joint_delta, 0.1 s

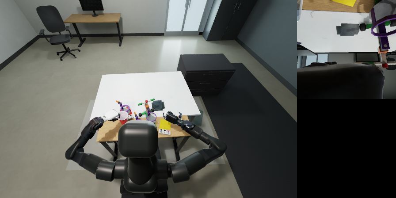R joints -52 -70 60 -17 -92 2 -18, 476 -195 231, 80 16 -57, -18 98 3, 53, tips -55 86 167, -60 155 180, -50 91 113, -69 94 108, -86 95 101. L joints -33 64 -12 -21 12 -6 -37, 416 239 226, 16 -18 -97, 69 -69 23, 5, tips -4 123 149, -3 155 158, 16 107 102, 27 112 103, 43 113 105. Camera -95 -35 1141, 63 1 -78, 2 -100 0

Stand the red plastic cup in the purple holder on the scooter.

R500500500500500500500505t500501500i500500500 L379453452523470490450497t500500500i500500500
